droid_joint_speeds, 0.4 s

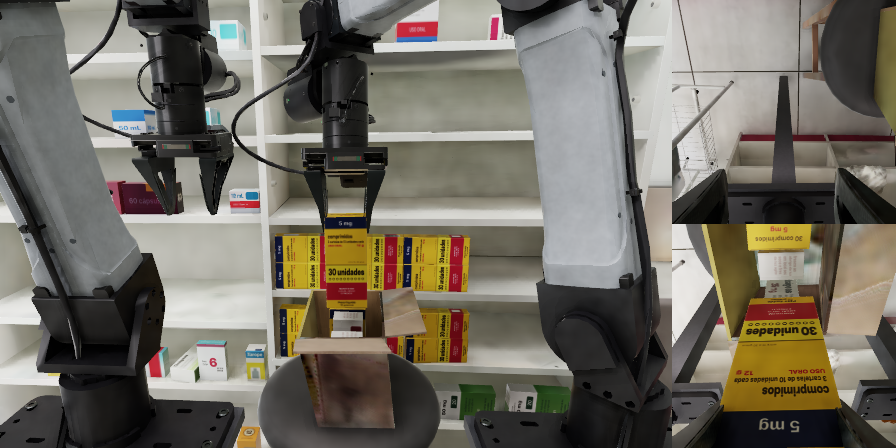R joints 44 103 93 -88 -8 44, 196 12 254, -21 -1 -98, 0 -100 1, 49. L joints 0 73 70 -85 0 0, 200 210 276, 3 1 -100, 0 -100 -1, 54. Camera -278 -8 368, 97 6 -24, 6 -100 -1

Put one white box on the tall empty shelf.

[-0.13, -0.60, -0.37, 0.37, 0.53, -0.22, 0.52, -0.09, 0.01, -0.03, 0.00, 0.00, -0.15, 0.44]
